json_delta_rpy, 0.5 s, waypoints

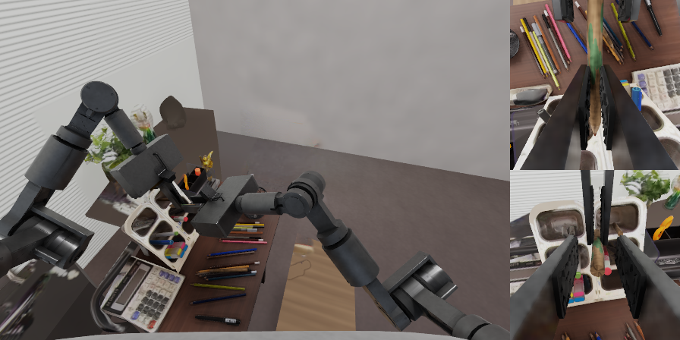R 494 167 248, 40 80 -46, 90 -44 0, 27. L 516 210 231, -20 -41 -89, -90 44 -1, 6. Base. Camera 57 0 746, 76 -1 -65, -1 -100 0

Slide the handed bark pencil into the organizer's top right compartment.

{"right": {"position": {"x": -0.1, "y": 2.4, "z": -1.4}, "rotation": {"roll": -0.1, "pitch": -0.1, "yaw": 0.1}, "grip": 0.01}, "left": {"position": {"x": -0.8, "y": 0.5, "z": -0.1}, "rotation": {"roll": 0.1, "pitch": 0.1, "yaw": -0.1}, "grip": 0.05}}
